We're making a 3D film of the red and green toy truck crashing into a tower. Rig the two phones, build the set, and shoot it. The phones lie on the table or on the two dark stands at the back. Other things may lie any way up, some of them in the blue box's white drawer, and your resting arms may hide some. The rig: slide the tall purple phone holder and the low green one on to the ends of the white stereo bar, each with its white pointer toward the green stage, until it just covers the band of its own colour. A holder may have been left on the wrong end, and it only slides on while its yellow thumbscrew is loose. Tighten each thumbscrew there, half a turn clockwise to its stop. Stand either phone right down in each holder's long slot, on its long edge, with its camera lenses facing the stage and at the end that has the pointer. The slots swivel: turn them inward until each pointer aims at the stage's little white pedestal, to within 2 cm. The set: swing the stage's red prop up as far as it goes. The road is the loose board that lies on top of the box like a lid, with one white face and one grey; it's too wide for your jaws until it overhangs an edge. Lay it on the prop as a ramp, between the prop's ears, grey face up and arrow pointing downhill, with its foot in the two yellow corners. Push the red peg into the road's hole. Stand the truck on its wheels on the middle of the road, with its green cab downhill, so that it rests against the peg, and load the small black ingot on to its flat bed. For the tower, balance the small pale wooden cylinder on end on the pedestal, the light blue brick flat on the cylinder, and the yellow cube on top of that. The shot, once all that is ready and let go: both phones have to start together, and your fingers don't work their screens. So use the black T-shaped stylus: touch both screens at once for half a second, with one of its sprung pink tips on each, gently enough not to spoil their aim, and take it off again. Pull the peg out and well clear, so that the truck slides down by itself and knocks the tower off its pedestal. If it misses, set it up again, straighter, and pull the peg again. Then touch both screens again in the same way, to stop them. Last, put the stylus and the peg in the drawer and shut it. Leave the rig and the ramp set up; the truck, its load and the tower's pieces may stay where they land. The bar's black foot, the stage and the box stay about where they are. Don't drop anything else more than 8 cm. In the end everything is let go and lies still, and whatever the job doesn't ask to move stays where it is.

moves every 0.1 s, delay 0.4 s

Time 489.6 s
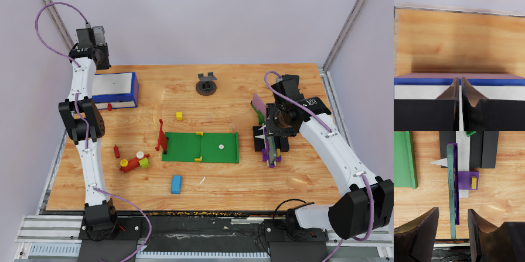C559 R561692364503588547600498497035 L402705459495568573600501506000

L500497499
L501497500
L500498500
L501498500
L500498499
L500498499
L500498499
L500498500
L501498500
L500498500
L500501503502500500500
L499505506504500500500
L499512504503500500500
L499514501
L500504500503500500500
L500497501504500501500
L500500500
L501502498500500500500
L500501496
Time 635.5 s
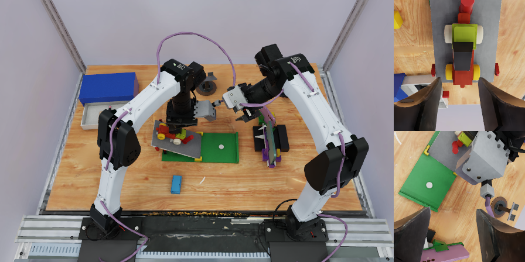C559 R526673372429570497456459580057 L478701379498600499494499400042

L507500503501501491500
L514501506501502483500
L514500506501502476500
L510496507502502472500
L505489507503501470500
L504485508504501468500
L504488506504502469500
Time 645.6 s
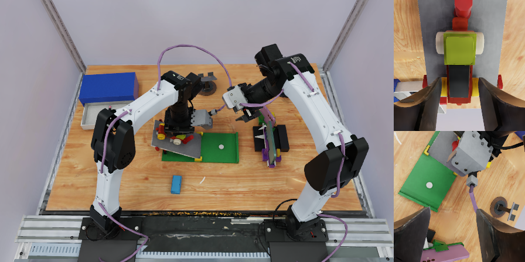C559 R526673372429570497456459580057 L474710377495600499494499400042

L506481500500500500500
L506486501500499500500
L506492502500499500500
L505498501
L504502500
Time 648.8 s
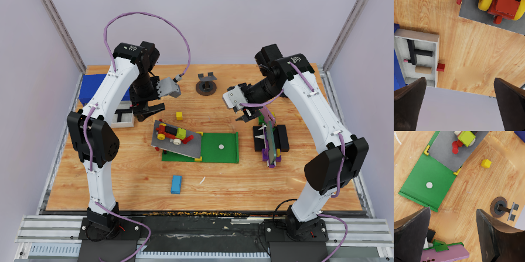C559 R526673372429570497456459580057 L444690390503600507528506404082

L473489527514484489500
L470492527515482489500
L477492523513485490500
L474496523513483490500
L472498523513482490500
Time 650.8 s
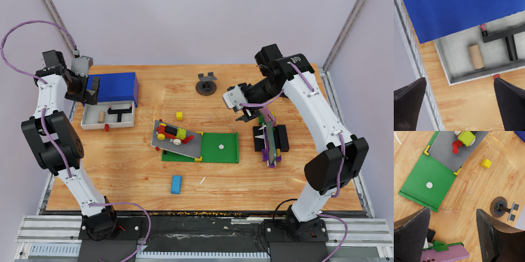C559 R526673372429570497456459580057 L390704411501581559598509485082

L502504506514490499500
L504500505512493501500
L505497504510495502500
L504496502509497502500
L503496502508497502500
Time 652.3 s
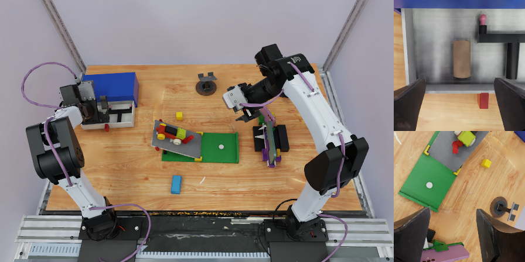C559 R526673372428570497456459580057 L397725405498577564600498506082

L497486506508499503500
L497486506508499503500
L497488505507499503500
L497491505505500502500
L498496503
hold
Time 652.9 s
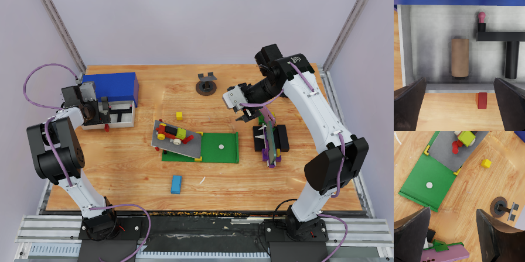C559 R526673372428570497456459580057 L397724405497576565600499506082

L500503499
L500503498
L500502499
L500502499
hold
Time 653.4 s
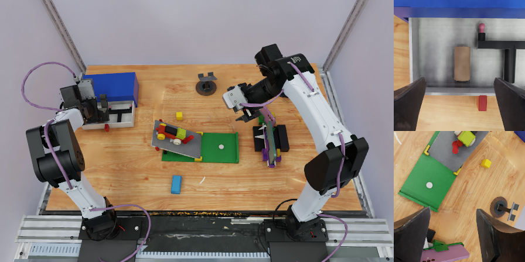C559 R526673372428570497456459580057 L397722406495572569600501507082

hold
L500502499
L500502499
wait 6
L500505505501500500476
L500509510503500501476
L500515511502500501483
L501519510
L502518508
L503512506
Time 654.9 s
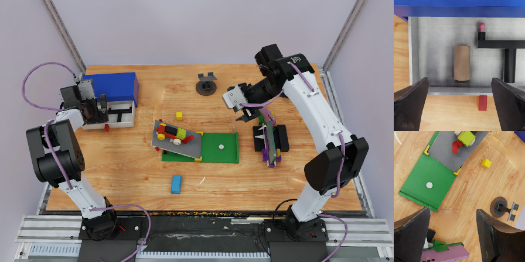C559 R526673372428570497456459580057 L396722407495572570600501507059

L503509506501500500500
L503508506
L503511506
L503511505
L503510504500500500500
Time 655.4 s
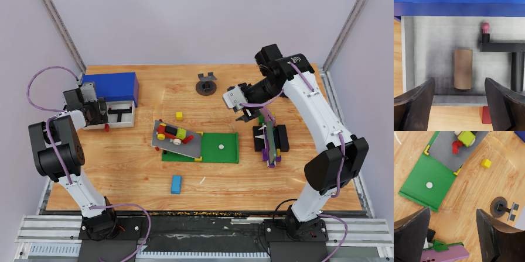C559 R526673372428570497456459580057 L396728408495572569600501507059

L504510503
L504507503
L504506503
L503504503
L503504503
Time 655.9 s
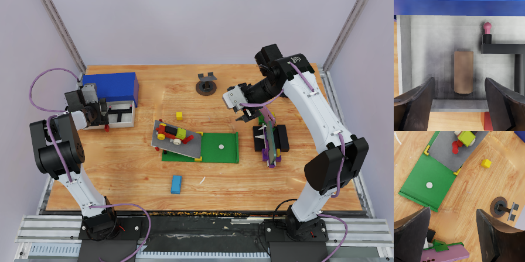C559 R526673372428570497456459580057 L396730408495572569600500507059

L503504503
L503504503
L503504502
L502503501
hold
hold
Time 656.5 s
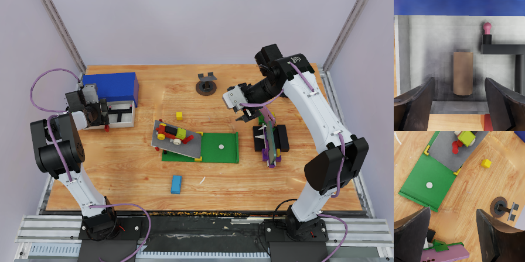C559 R526673372428570497456459580057 L397731409496572569600501506059

hold
hold
hold
hold
L500500500499500500460
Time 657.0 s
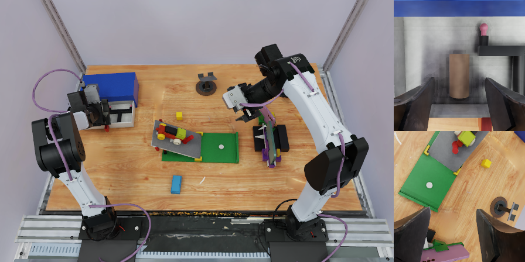C559 R526673372428570497456459580057 L397732409495572569600501506059

L500500500499500500460
L500500500499500500460
L500500500499500500478
L500499500499500500478
L500500500499500500478
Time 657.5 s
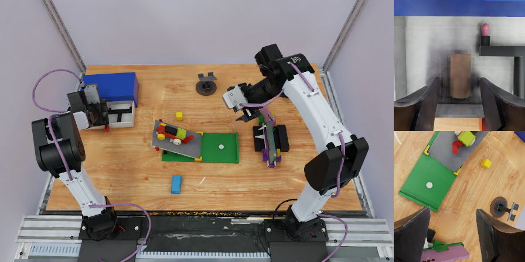C559 R526673372428570497456459580057 L397732409495572569600501507023

L501496496497500499490
L502493493496501499490
L502486492496501499490
L502479492497501499490
L502473490
L501468489
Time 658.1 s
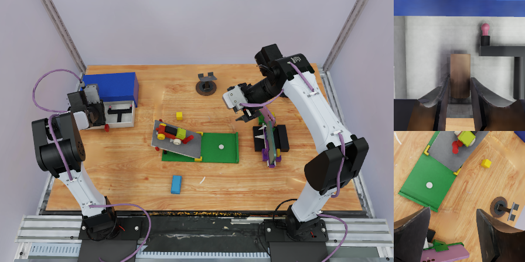C559 R526673372428570497456459580057 L397732409495573568600500507023

L501465489
L501463490
L504458492504502500490
L508455490504504499490
L513448495507506500490
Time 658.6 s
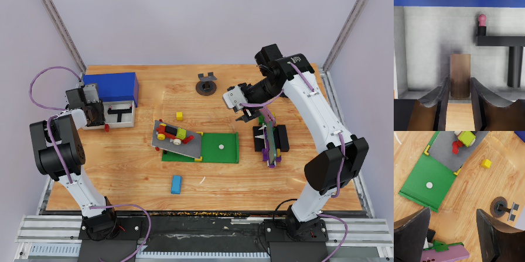C559 R526673372428570497456459580057 L398727405496576565600499507023

L518442502512508500490
L523438507515510501490
L520450508513510500490
L523452507515511500490
L526452506516512501490
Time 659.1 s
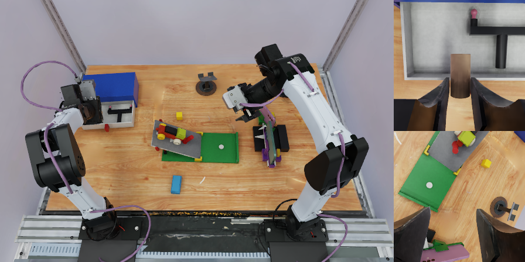C559 R526673372428570497456459580057 L401715402497574567600499505023

L532448505518513501490
L528455504516512501490
L530462501517513501490
L534469499517514501490
L539472497517515501490
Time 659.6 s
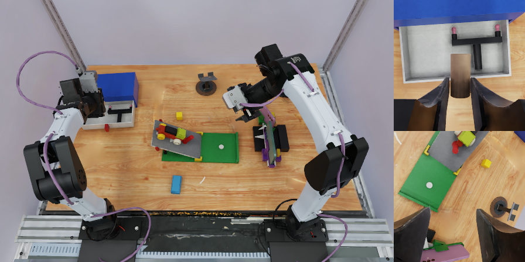C559 R526673372428570497456459580057 L410700403504564577600500495023

L545467497520517502490
L545464498523517502490
L542468497522516501490
L543469497522516501490
L544469497522516501490
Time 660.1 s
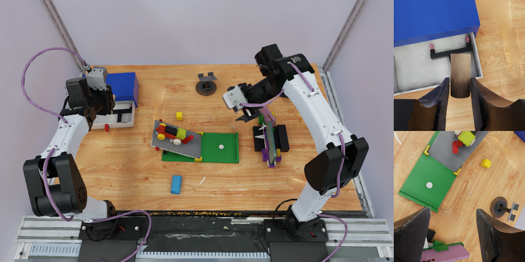C559 R526673372428570497456459580057 L423694402515553583598501481023

L542471496521516501490
L543470495522516501490
L543469494523516501490
L542469494522515501490
L543468493523516500490
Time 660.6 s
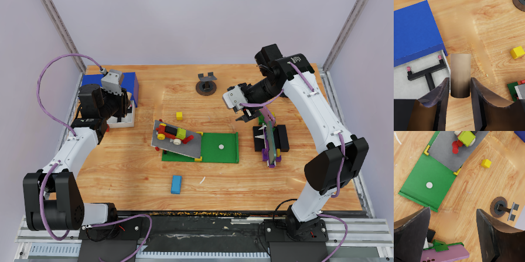C559 R526673372428570497456459580057 L438690399529540587594505466023

L543467493524516500490
L541469492523515500490
L543468490524516500490
L543466490525516499490
L539469491523515499490
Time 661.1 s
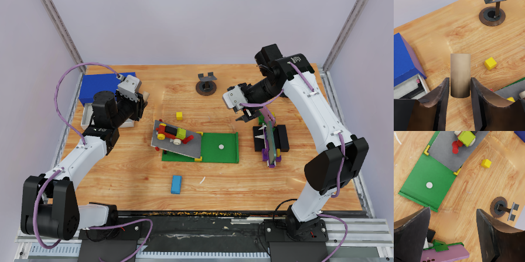C559 R526673372428570497456459580057 L454686397544526586587512452023

L540471490524515499490
L542472490524515499490
L536475489523513498490
L538479488523514498490
L538482487524514497490
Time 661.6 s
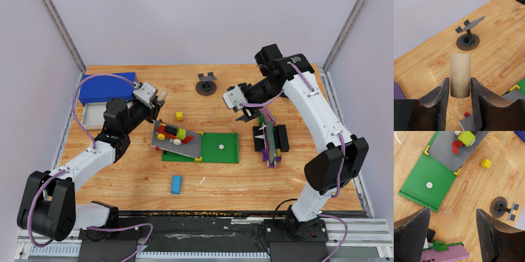C559 R526673372428570497456459580057 L470680394559509580577522441023

L536485487523513498490
R493503506497502499492 L532496487519512499490
R486507511494504499492 L527504488516511499490
R480510517491506498494 L526512489514510500490
R480509515492506498500 L521511490512509500490
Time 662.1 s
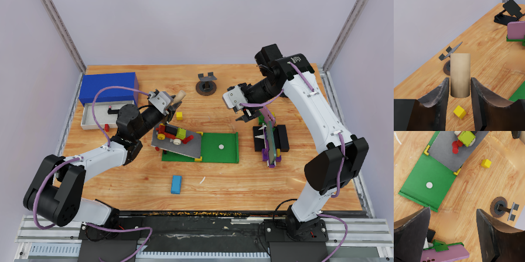C559 R526673372429570496456459580056 L488680391573495568566533432023

R478508517494505498500 L517511490509507500490
R479506517496504498500 L512507492508506500490
R478504518498503498500 L510509492507505500490
R480506517498502498500 L509511493505505501490
R483506514 L507509493505505501490
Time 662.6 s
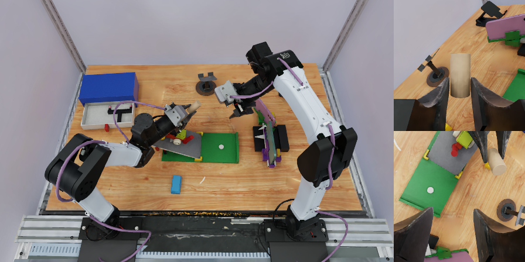C559 R520677376429570492460469586050 L497690389579494561558538428023

R489503510 L505501494506504500490
R490502509 L503494494507503499490
R490500509501501499500 L502490494507503499490
R488500511 L501490495506502499490
R488502510 L500491495506502499490
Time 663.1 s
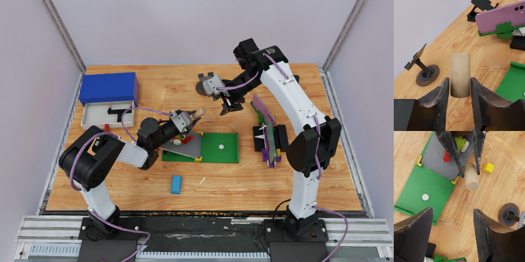C559 R514679380430571490461473588050 L499697388581496558555538426023

R489503508 L500491495505502499490
R490503508 L500492495505502499490
R491501507 L500494497503502500490
R493501505 L500495498
R495501503 L500496499
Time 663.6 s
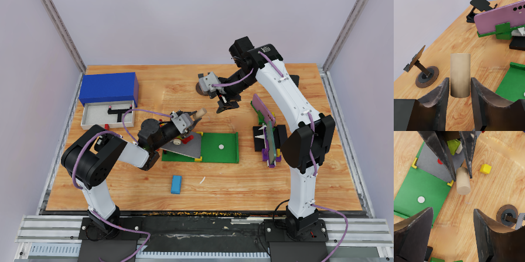C559 R512679383430571491461473588050 L500697387582494558555540426023

R496500502 L499496500
R496500502 L499497501
R496500502 L499497501
R497500502 L499498501
R498501502
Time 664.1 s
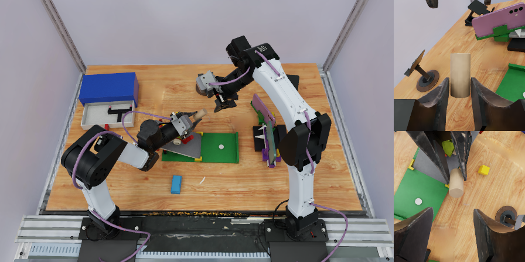C559 R510680384430571491462473588050 L500696386583493555553542426023

R499501503
R500500502 L499503501
L499503501
L499502501
L499502501
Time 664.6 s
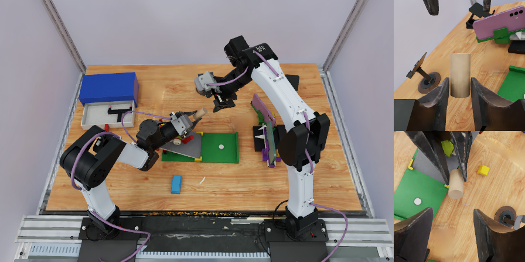C559 R510680384431572491461473588050 L500694386583492555553542427023

hold
hold
hold
R495502504501500502500
R491505508502500504500
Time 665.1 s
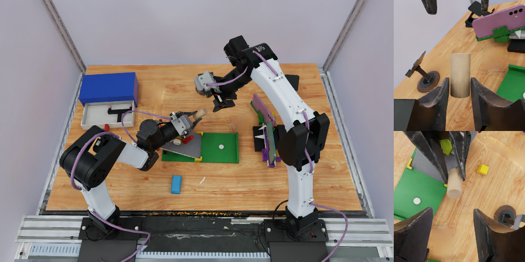C559 R510680384431572492461473588050 L500695386583493555553542426023

R489511507501500504500
R488518503499500503500
R488521499498499502500
R487518498
R488515498
R490514497498500502500
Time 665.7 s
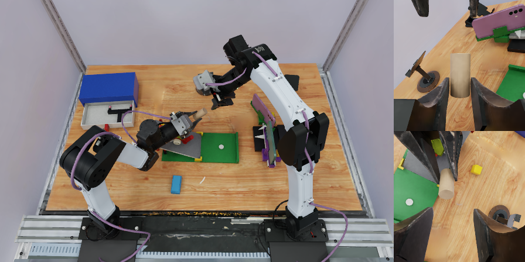C559 R507683387430571494462470588050 L500695386583493555553542426023

R492512496
R494510496
R495509495
R496509494498499501500
R497506494
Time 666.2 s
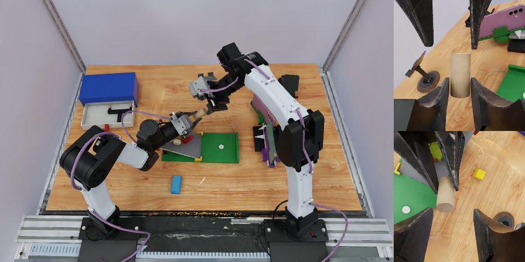C559 R504689387429570493462470588050 L500695386583493555553542426023

R497505493498499500500
R498507492497499500500
R499507492497499500500
R500507493497500500500
R500505494
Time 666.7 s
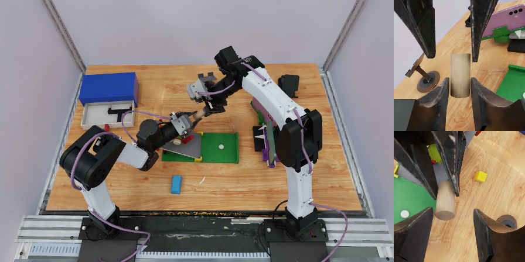C559 R502691387429570493462470588050 L500695386583493555553542426023

R500504494
R500503494
R501503494
R501501494
R500497496
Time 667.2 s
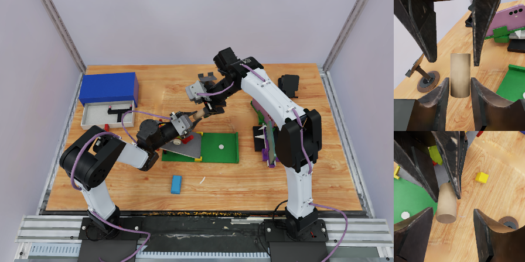C559 R502692387429570492462471588050 L500695386583493555553542426023

R499495497
R499494498
R499494498
R500494499
R500495499
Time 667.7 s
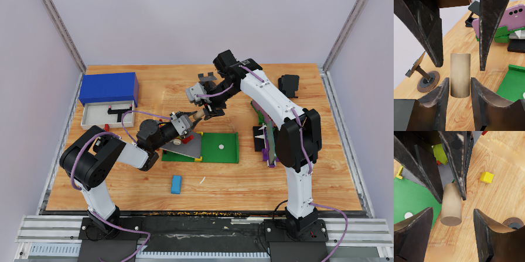C559 R502694386430571491462474589050 L500695386583493555553542426023

R500497499
hold
hold
hold
hold
R500501501500500500460
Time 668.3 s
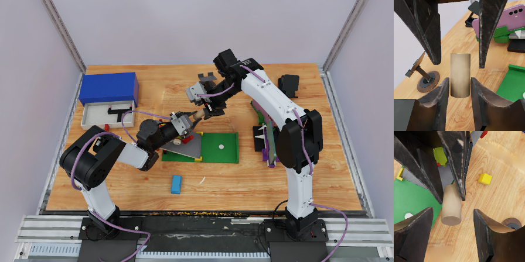C559 R502692385429570491462472588050 L500695386583493555553542426023

R500501500500500500460
R500501500500500500462
R500501501500500500477
R500501501500500499477
R500501501500500499477
hold
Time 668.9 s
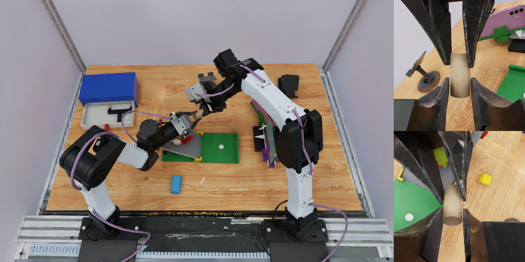C559 R502692385429570491462473588023 L500695386583493556553542426023

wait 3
L501500500500500499524
L501500500500500499524
L500500500500500499523
hold
R501502500 L500503500
R501503500 L500504500
R501503500 L500503500
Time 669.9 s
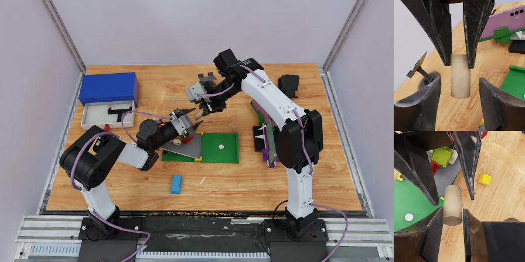C559 R502692385429570491462472588023 L500694386583491556554542427045

R500503500 L497502496
R500503501 L494501492499501501500
R500503501 L486506486496501502500
R500503501 L481507483495501503500
R500502501 L473509480490498505500
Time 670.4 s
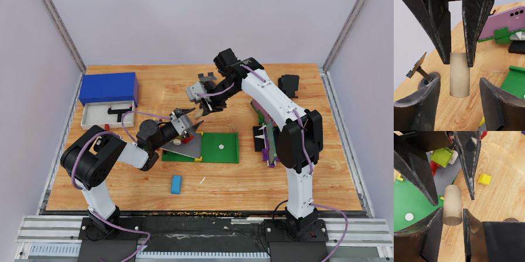C559 R502692385429570491462473588023 L500695386583492556554542427046

L468513480485495507500
L475514484485496506500
L478503493485492505500
L480494501484488504500
L480488507483485503524
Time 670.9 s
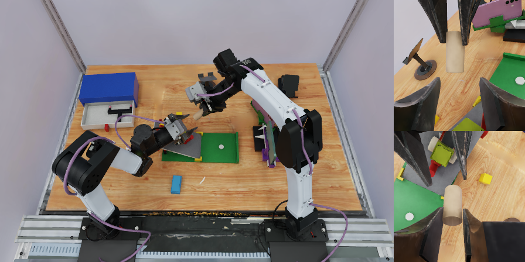C559 R502692385429570491462473588023 L491698380581500558554537425046

L481478514484482502524
L483485520482480502517
L483498520479480504500
L481508518477479505500
L482511516477479505500
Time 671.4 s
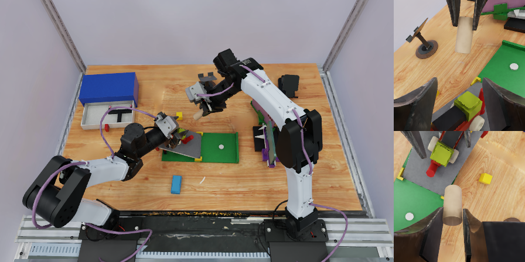C559 R502692385429570491462473588023 L485692379575509566562528427068

R512506497502498493490 L482510515478479504500
R525512495504496484490 L483511514478480504500
R532518492506495478490 L484513513477481505500
R534521491507494475490 L484513512477481505500
R532524490507493474490 L483511511477480505500
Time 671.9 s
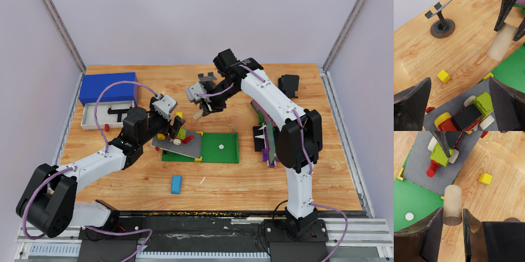C559 R503693385431572491461473588023 L479692388554529579579514440069

R531526488507493473490 L482511510477480505500
R531530486506494472490 L481510510477480505500
R531531485506494472490 L480510509477480505500
R529529486507494473490 L479510509478480505500
R528527487508494473490 L478509508478479505500
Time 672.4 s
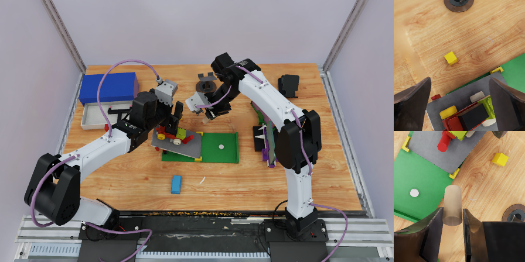C559 R510699384450587494449477583023 L476695393538549578589504454069

R523526488508494475490 L479509508478479505500
R518527488508494477490 L480509508478480505500
R513525488506494481490 L481511509479480504500
R511524489504495484490 L481513510480480504500
R509516494503498489490 L484516509483483504500
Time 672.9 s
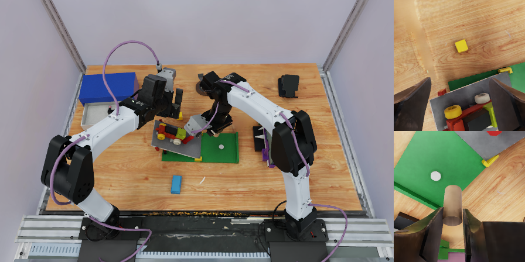C559 R518713377484599495436493576023 L472699401518571568597498477069

R509512498501500492490 L486516507487486504500
R510508499501501495490 L488514503490489503500
R510506499500502496490 L489509503492492503500
R509504498500502497490 L491501503495494502500
R509504498500502497490 L493499503497495503500
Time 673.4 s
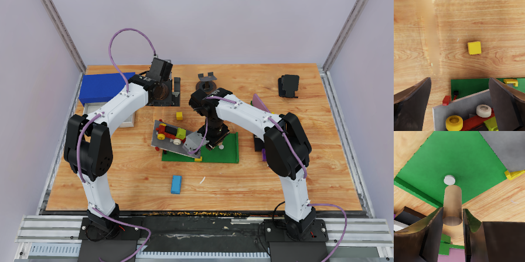C559 R518719374498600499430499571023 L468706408504584555600497498069

R508503498499501497490 L494499502497496503500
R506501499 L494500502497497503500
R503499500 L493501504497497503500
R502499500 L493502503497497503500
L493500502498498503500
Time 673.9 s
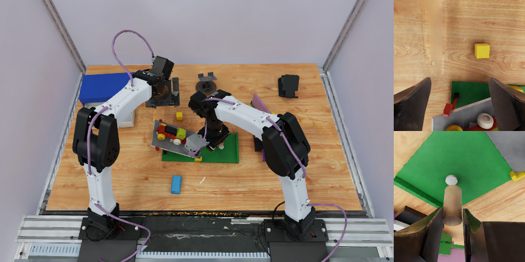C559 R520720373500600499430501572023 L467710409500587550600497504069

L494497501499498503500
L495495499499499503500
L495494499
L495494500
L495494499
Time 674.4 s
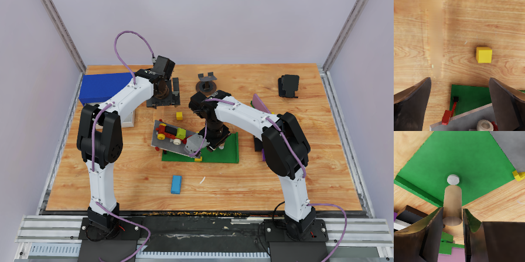C559 R520720373501600500431501572023 L466713411499588548600498506069

L496494499
L496497498
L497499498
hold
hold
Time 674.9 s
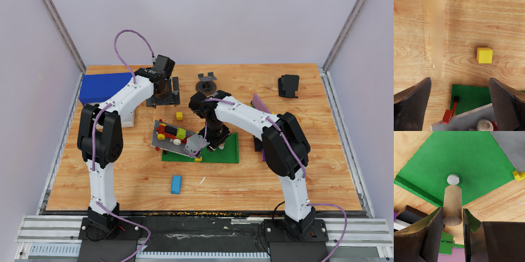C559 R520720373501600500431501572023 L466711411498588548600499507069

hold
hold
L501499502
L501499501
hold
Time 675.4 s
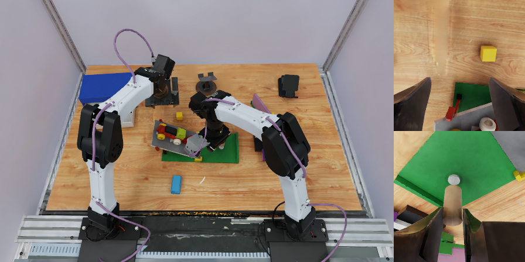C559 R520720373501600499431502572023 L465711410496588547600501507069

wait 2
R498503502501501502490
R496506503502501503490
R495508504503501503490
R497511502502501503490
R499513500
R500512498
R500509498500501501490
R500507498
R499505499
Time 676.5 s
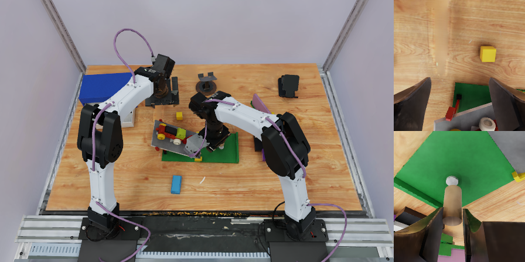C559 R520723373501600500431500572023 L465711410496588547600500507069

R499505499
R500505499
R500505499
R500505499
R499504499
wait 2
